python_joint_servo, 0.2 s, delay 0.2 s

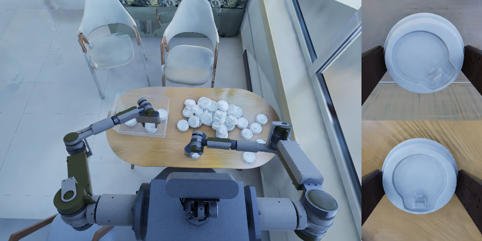R joints -36 87 -86 -126 -86 39, 356 -26 41, 0 0 -100, -71 71 0, 73. L joints 24 63 -77 -71 75 -49, 525 263 48, 0 0 -100, -7 -100 0, 76. Camera -18 35 1268, 43 2 -90, 3 -100 -1
right.servo_j([-0.627, 1.524, -1.498, -2.198, -1.500, 0.686])
right.gripper.move(0.073)
left.servo_j([0.414, 1.106, -1.351, -1.247, 1.317, -0.856])
left.gripper.move(0.076)

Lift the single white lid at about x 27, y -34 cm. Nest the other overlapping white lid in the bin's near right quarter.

right.servo_j([-0.633, 1.557, -1.480, -2.202, -1.501, 0.692])
right.gripper.move(0.033)
left.servo_j([0.414, 1.106, -1.351, -1.247, 1.316, -0.856])
left.gripper.move(0.036)
